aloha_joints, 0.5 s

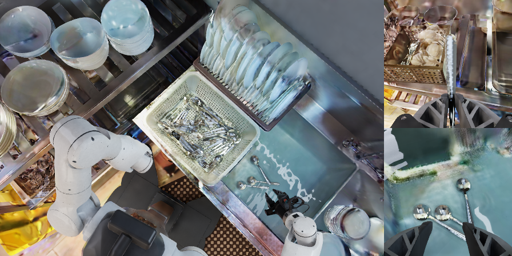R joints 23 9 -45 -90 43 10 51, 353 -427 181, 38 45 -81, 77 -64 0, 37. L joints -50 -87 73 -135 101 -58 19, 233 305 253, 4 71 -70, 99 -15 -9, 7. Camera 233 -88 1367, 19 9 -98, 45 -89 0
[-0.866, -1.521, 1.275, -2.364, 1.770, -1.015, 0.324, 0.08, 0.404, 0.150, -0.778, -1.566, 0.744, 0.170, 0.890, 0.44]

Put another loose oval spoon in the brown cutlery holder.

[-0.354, -1.845, 1.605, -2.413, 0.869, -0.865, -0.667, 0.00, 0.404, 0.150, -0.778, -1.566, 0.744, 0.170, 0.890, 0.45]
